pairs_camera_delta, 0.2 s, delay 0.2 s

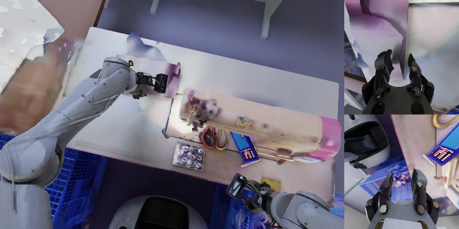R 260 270 754, -22 12 97, 54 -81 23, 49. L -111 -106 901, 26 3 96, -14 99 1, 40. Camera 916, 5 -24 -97

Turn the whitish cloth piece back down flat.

R: position x=+0 y=+0 z=+0 rotation rx=+0.0 ry=+0.1 rz=+0.0 grip=+1 | L: position x=+0 y=+2 z=+10 rotation rx=-0.5 ry=-0.1 rz=-0.4 grip=-40
